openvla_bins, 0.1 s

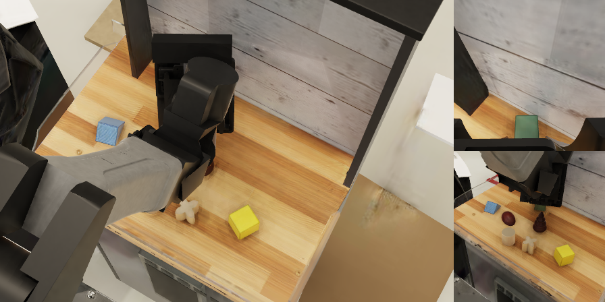R -39 -70 935, 1 -55 83, 100 1 0, 47. Camera 841, 0 -41 -91

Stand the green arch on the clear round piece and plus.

128 128 128 128 128 128 58
